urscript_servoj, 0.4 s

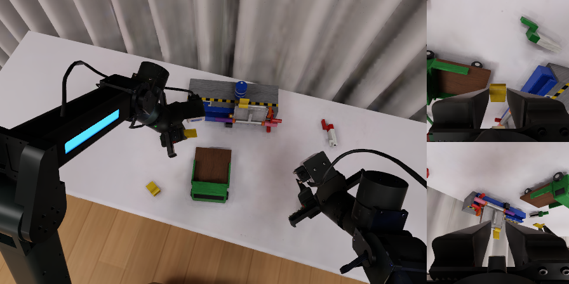R joints 5 80 40 -10 -20 -32, 344 -155 174, 57 41 -71, -67 74 -10, 18. L joints -7 121 84 -39 20 58, 431 142 101, 16 -38 -91, 92 39 0, 23. Camera 149 6 763, 38 7 -92, 20 -98 0
servoj([0.0846, 1.3946, 0.7042, -0.1791, -0.3456, -0.5524]) # right
rq_move(201) # right
servoj([-0.1308, 2.1167, 1.4641, -0.6841, 0.3529, 1.0146]) # left
rq_move(186) # left

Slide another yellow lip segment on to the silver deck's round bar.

servoj([0.2430, 1.7034, 0.9068, -0.1182, -0.5591, -0.1959]) # right
rq_move(202) # right
servoj([-0.0513, 2.1220, 1.4624, -0.7235, 0.6626, 1.6932]) # left
rq_move(255) # left
